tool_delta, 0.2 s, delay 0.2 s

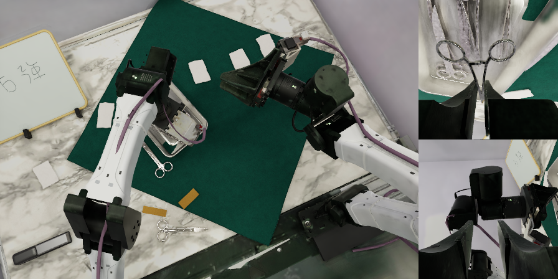R 40 527 249, -88 2 48, 2 100 -1, 34. L -146 710 240, 1 100 6, -53 5 -85, 11. Camera 774, 0 97 22, 100 0 0

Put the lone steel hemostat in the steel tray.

R500499500500500500501 L503511517493502498489
